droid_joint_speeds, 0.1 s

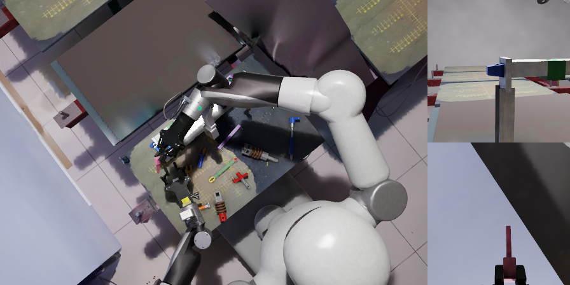R joints 108 12 -126 -57 -51 -16 -68, 455 152 306, -28 96 -11, -82 -17 55, 11. L joints -45 65 100 -120 -43 -31 55, 427 171 93, 97 -24 -1, -24 -97 2, 28. Camera 329 67 1302, 6 -5 -100, -63 -77 0

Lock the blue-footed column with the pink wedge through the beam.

[0.15, -0.23, -0.16, 0.33, -0.34, -0.01, -0.11, 1.00, 0.00, 0.00, 0.00, 0.00, 0.00, 0.00, 0.00, 0.61]
